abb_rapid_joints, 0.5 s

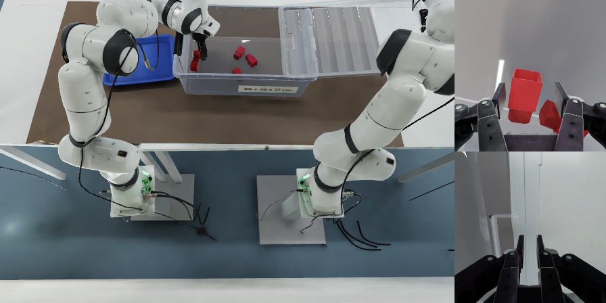R joints -20 17 -16 -87 0 107 -35, 549 -793 238, 0 -9 -100, 0 -100 9, 18. L joints -15 28 -18 -101 10 128 41, 587 122 27, -2 0 -100, -96 -27 2, 58. Camera -306 4 1070, 36 -1 -93, 1 -100 1
T_ROB_R: MoveAbsJ [-20.3,16.8,-16.4,-87.2,0.3,107.4,-35.1], vmax, fine, tool0;
T_ROB_R: g_MoveTo 17.7;
T_ROB_L: MoveAbsJ [-14.8,28.1,-18.3,-101.0,9.5,128.3,40.8], vmax, fine, tool0;
T_ROB_L: g_MoveTo 58.2;

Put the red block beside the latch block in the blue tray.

T_ROB_R: g_MoveTo 0.0;
T_ROB_L: MoveAbsJ [-15.2,28.3,-17.6,-101.6,9.9,130.0,40.2], vmax, fine, tool0;
T_ROB_L: g_MoveTo 0.0;
